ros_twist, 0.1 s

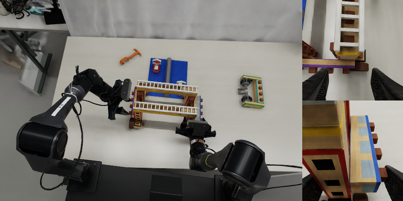R 266 -137 75, 87 1 -49, 2 -100 0, 74. L 265 154 157, -4 -52 -85, -100 -1 5, 54. Camera -38 35 950, 39 3 -92, 11 -99 2

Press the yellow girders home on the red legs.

right_twist: {linear: {x: 0.000, y: 0.000, z: 0.000}, angular: {x: 0.00, y: 0.00, z: 0.00}}
right_gripper: {position: 0.034}
left_twist: {linear: {x: 0.135, y: -0.010, z: 0.018}, angular: {x: 0.00, y: -0.10, z: 0.06}}
left_gripper: {position: 0.054}
